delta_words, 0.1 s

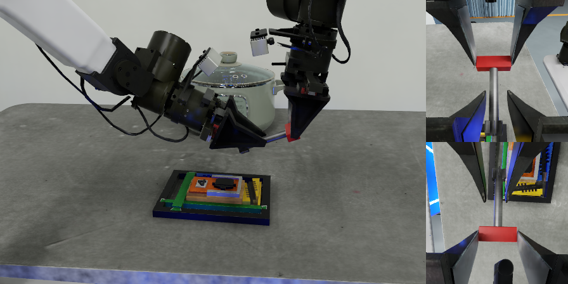R 122 205 586, -14 99 1, 10 0 99, 46. L 68 226 588, 92 39 -9, -11 1 -99, 24. Camera 368, 0 37 93, 100 0 0

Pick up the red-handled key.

R right 0 tipaway 0 close 10 L right 6 down 2 away 3 ccw 1 close 1
